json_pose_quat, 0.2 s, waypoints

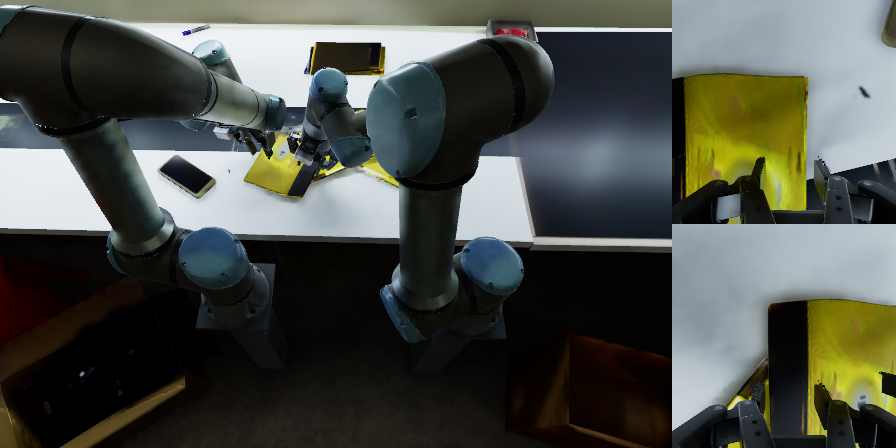R 354 115 39, 8 21 -97, 34 91 23, 48. L 405 251 26, -8 -21 -97, 33 92 -23, 48. Camera -338 1 970, 49 3 -87, 4 -100 -2
{"right": {"position": [0.354, 0.115, 0.039], "rotation": [0.022, 0.175, 0.978, 0.113], "gripper": 0.048}, "left": {"position": [0.405, 0.251, 0.026], "rotation": [0.022, -0.173, -0.978, 0.112], "gripper": 0.048}}

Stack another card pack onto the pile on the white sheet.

{"right": {"position": [0.353, 0.115, 0.034], "rotation": [0.021, 0.175, 0.978, 0.112]}, "left": {"position": [0.404, 0.251, 0.023], "gripper": 0.049}}
